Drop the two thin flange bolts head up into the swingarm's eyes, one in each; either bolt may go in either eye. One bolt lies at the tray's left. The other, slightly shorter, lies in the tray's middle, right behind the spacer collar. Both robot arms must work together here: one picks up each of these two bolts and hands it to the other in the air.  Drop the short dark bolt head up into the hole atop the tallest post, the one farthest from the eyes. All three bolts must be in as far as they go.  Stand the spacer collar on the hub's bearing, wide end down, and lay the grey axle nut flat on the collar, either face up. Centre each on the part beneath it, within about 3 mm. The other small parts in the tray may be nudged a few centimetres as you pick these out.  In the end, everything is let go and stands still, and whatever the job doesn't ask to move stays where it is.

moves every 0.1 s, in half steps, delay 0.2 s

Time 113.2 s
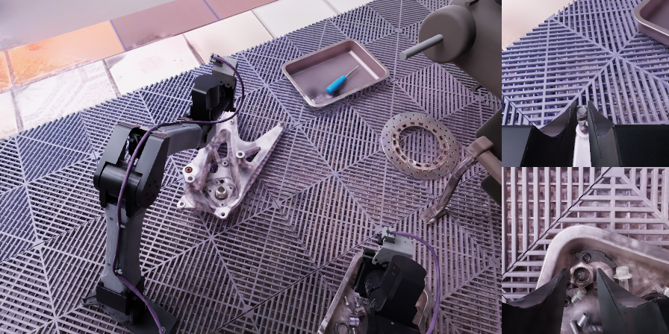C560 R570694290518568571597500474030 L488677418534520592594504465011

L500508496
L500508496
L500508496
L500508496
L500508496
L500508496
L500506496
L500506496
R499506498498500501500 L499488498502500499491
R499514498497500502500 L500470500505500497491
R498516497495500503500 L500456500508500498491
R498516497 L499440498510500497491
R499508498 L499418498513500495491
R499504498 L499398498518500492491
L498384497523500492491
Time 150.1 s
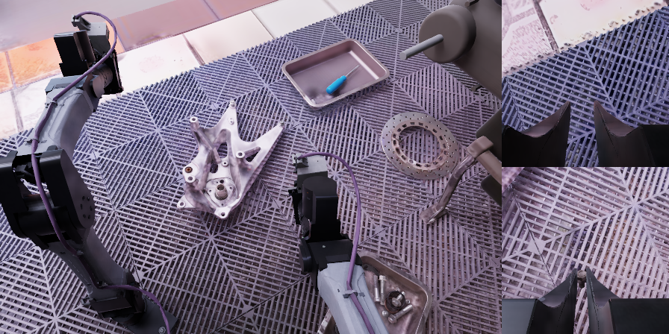C560 R533672327501556583599485509009 L410655404490552585599505509023

R417452528520484516492
R413448528523482517492
R397444530527480519492
R416452522519482517492
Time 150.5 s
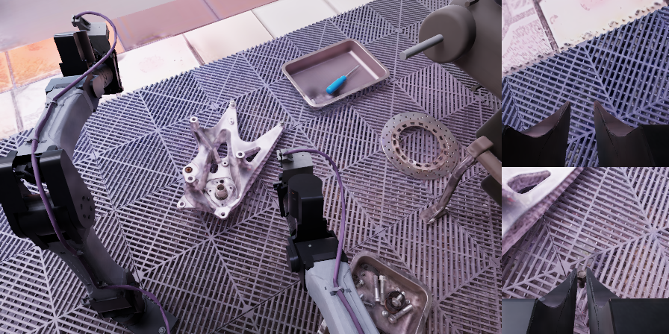C560 R523668332493547588598489514009 L410655404490552585599505509023

R416454517516482516492
R409448518520482519492
R393440518525478520492
R412450510519482517492
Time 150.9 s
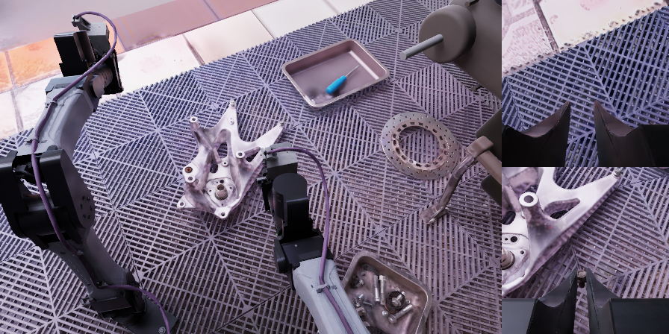C560 R512663335484538591598493520009 L410655404490552585599505509023

R413452505517482518492
R409448505520480519492
R395442504521476521492
R413452500516480516492
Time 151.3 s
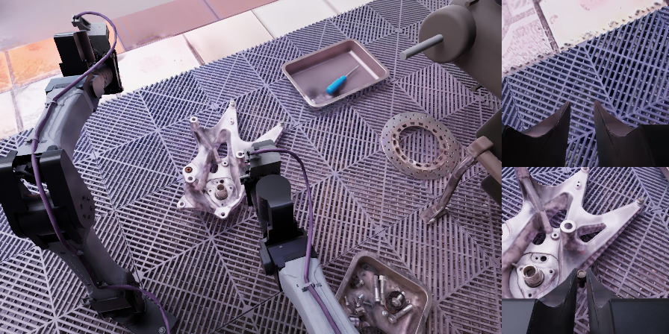C560 R501659337476527593596497526009 L410655404490552585599505509023

R413452496517480518492
R407448492518480520492
R393448489519476522492
R411456488514478517492
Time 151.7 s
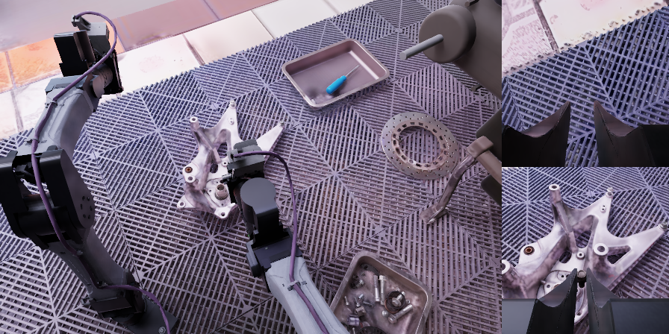C560 R490654338467517593594500533009 L410655404490552585599505509023

R417460487511478517492
R419460486512480518492
R415458483514480517492
R427466484510482515492
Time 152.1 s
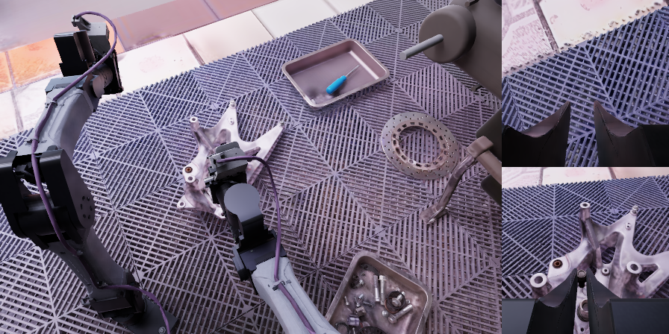C560 R479651337459508591591503541009 L410655404490552585599505509023

R440478487506484510492
R449486491505486509492
R451488490505488509492
R453486490503488510492
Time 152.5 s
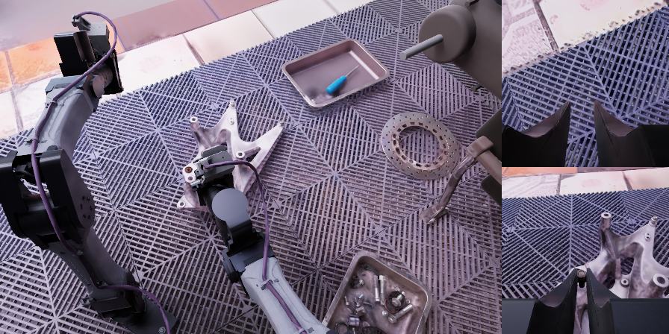C560 R472650336454503589589505546009 L410655404490552585599505509023

R460486490502490508492
R467486493502490508492
R469486494503492505492
R469486494503492505493
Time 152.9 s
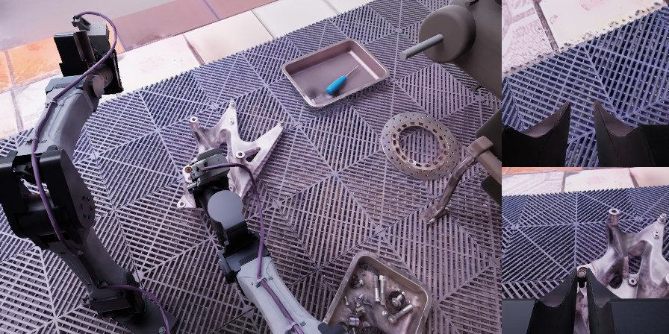C560 R469653335452504588588506547009 L410655404490552585599505509023

R470484496503492505493
R470484496503492505493
R471480493504492507493
R471476493504492507493
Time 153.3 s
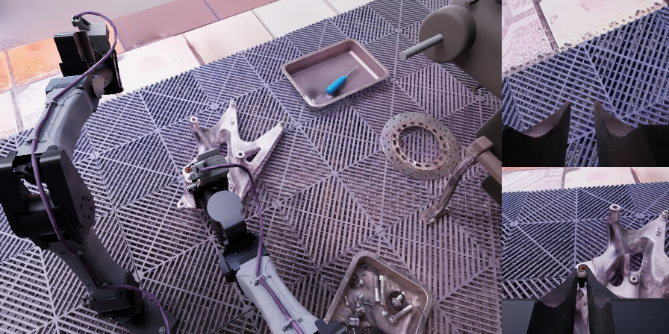C560 R469655336452505588588507548009 L410655404490552585599505509023

R473474492504492507493
R473474492504492507492
R473474492504492507493
R473474492504492507493
R473474492504492507493
R476476493503492505493
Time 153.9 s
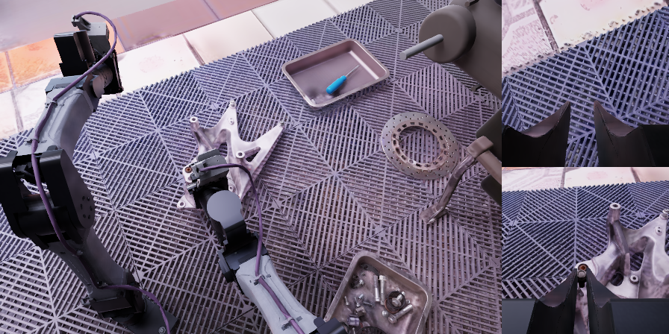C560 R469656336452505588588507548009 L410655404490552585599505509023

R484484495502494503493
R492490498
R496494497
R497494499
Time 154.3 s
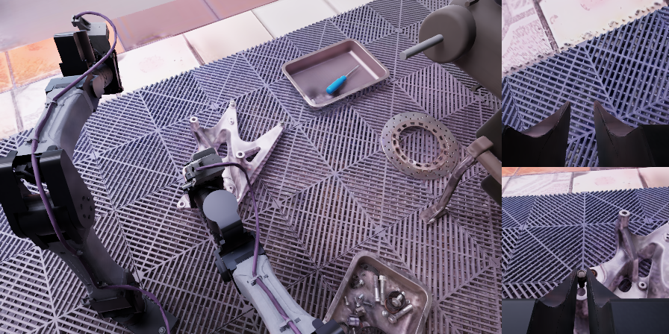C560 R466653335449503586586508550009 L410655404490552585599505509023

R497494499
R497494499
R497494499
R497494499
R497496499
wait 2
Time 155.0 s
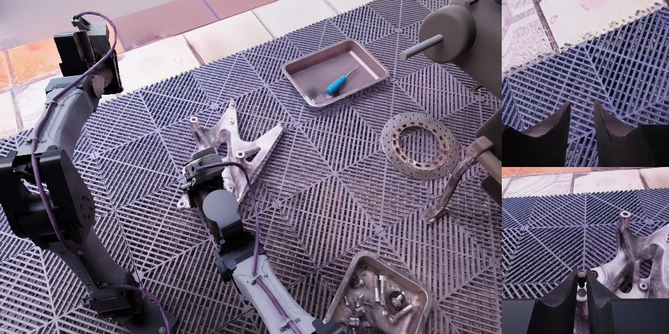C560 R465653335449503586586508551009 L410655404490552585599505509023

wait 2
R500508500
R500516500495500498493
R498524501495500498493
R499530503494500497493
R499530503
R499528503
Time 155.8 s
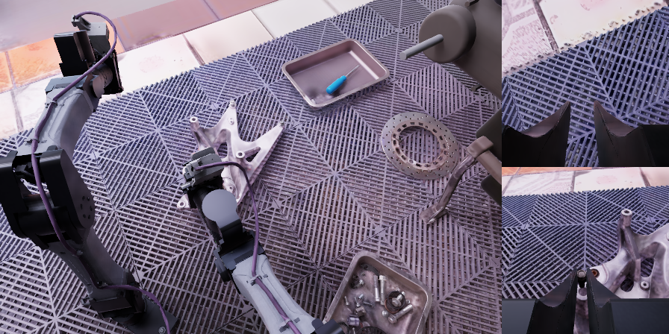C560 R465654335449504586586509551009 L410655404490552585599505509023

R499522503496500497493
R499520503
R498516501
R500516500
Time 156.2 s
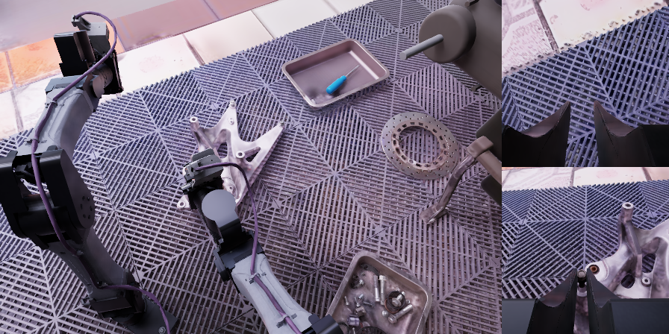C560 R465656335449506586586509551009 L410655404490552585599505509023

R500514500
R501514502
R501516502497500499492
R501516502
R501518502
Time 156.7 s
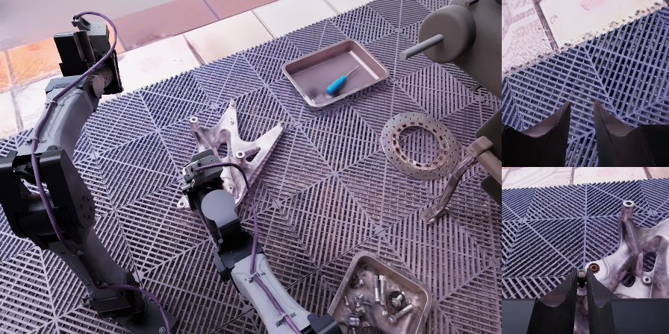C560 R465657335449506586586509551009 L410655404490552585599505509023

R501520502496500497493
R501524502
R501526502496500497493
R502528503
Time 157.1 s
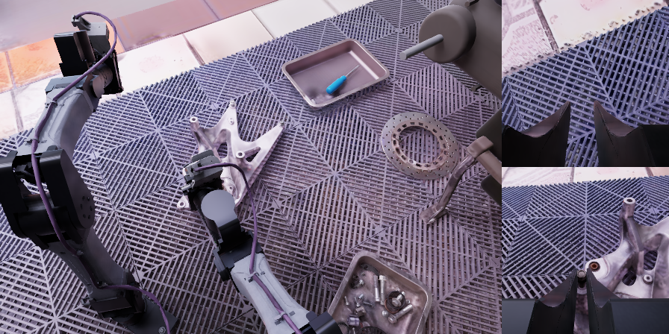C560 R465658335448507585586509551009 L410655404490552585599505509023

R501522502
R501516502
R503510501
R503510501
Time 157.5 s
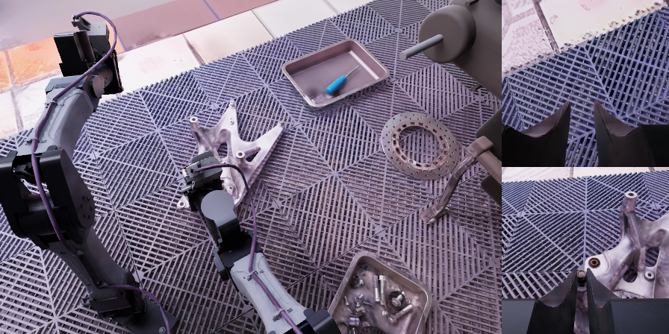C560 R464661336448509585586509551009 L410655404490552585599505509023

R503510501
R503510501
R503510501
R503510501
R503510501
R503508501
R503506501
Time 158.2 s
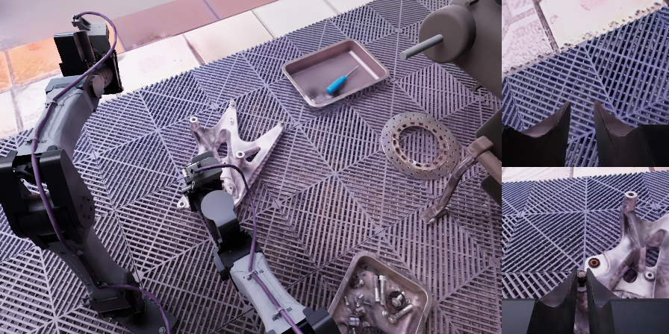C560 R464661336448509585586509551009 L410655404490552585599505509023

R503504501
R503504501
R503504501
R503504501
R503504501
R504502500
R504502500
R504502500
R503502501
R504502500
R502502499499502498514
R502502499497502499514
R503502501497502499511
hold
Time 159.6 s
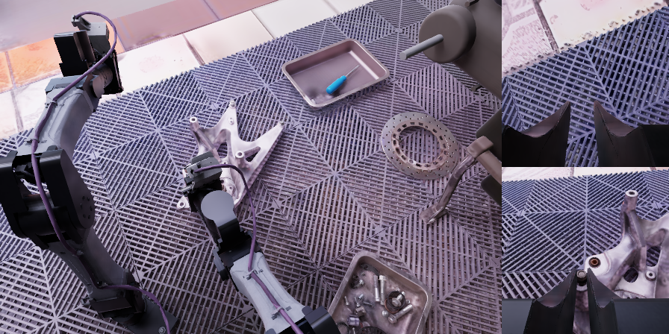C560 R464662336448509585585509551015 L410655404490552585599505509023

hold
hold
R503484498503500501500
R503464496506500503500
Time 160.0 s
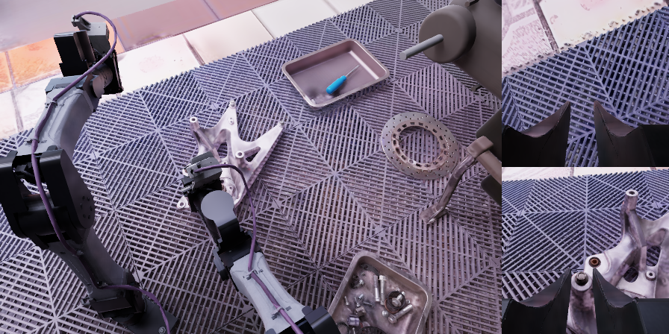C560 R464662336448509585585509551021 L410655404490552585599505509023

R507430492511500508500
R509394488517500511500
R536360503519506510500
R560338517521512509500
R553366521518510508500
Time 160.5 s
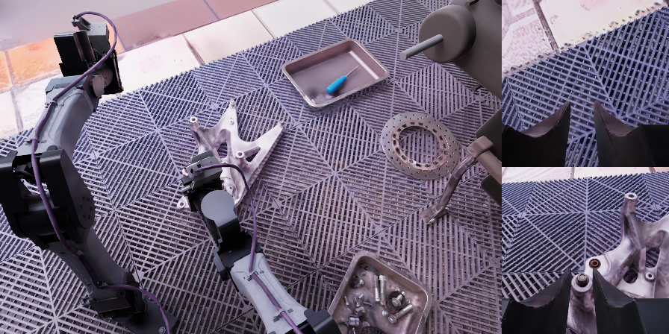C560 R465659335448508585585509551021 L410655404490552585599505509023

R564384524516512505500
R566408520509512500500
R577408523508514498500
R560406517513510499500
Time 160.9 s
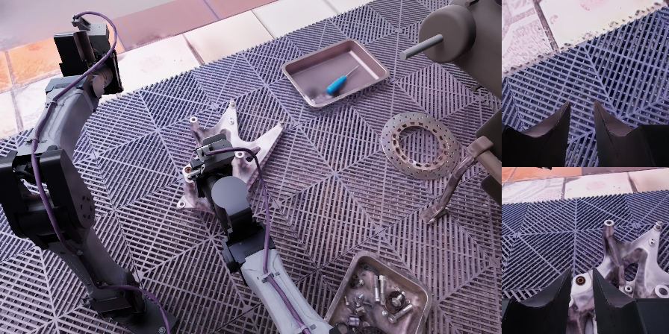C560 R472647339453505588588509547021 L410655404490552585599505509023

R566406511513510499500
R573420508507512496500
R591424511503516494500
R573422508507512496500
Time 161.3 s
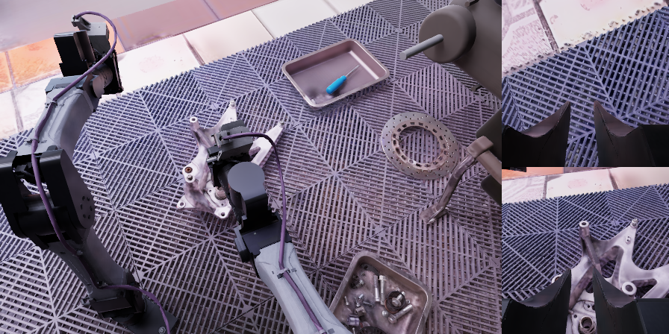C560 R482643343459509591591508540021 L410655404490552585599505509023

R573418503508512498500
R577424498505512497500
R591424500503514494500
R572424499507510496500
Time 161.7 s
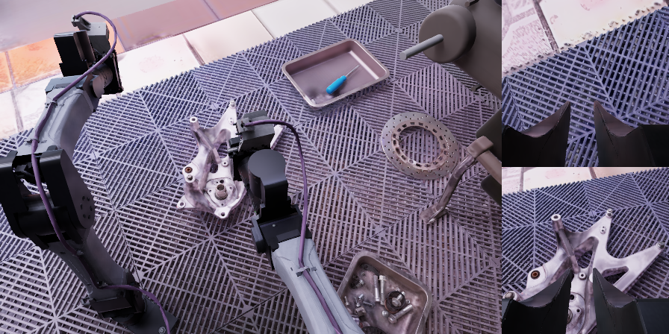C560 R494642345467517593594507532021 L410655404490552585599505509023

R570422493509510495500
R574428489504510495500
R589430487502512495500
R572426490507510496500
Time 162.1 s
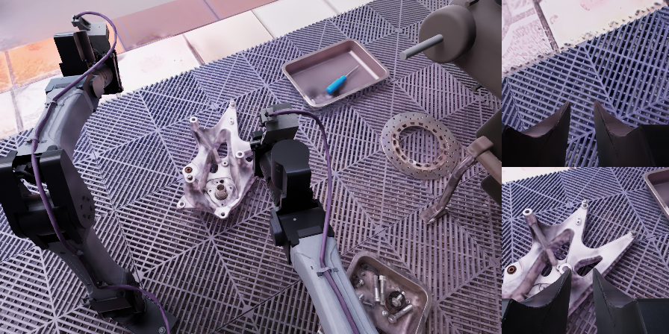C560 R506642345475524594597505525021 L410655404490552585599505509023

R567426485507510496500
R571430479504510495500
R569432480504510495500
R567430481506510494500
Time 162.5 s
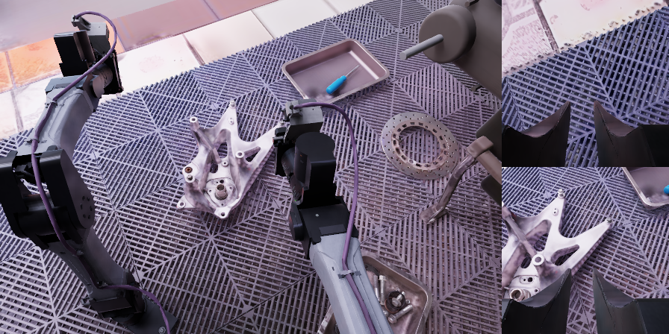C560 R518641344482531593598504517021 L410655404490552585599505509023

R561430478506508494500
R552444478504506495500
R547456481503506496500
R528472484501502497500
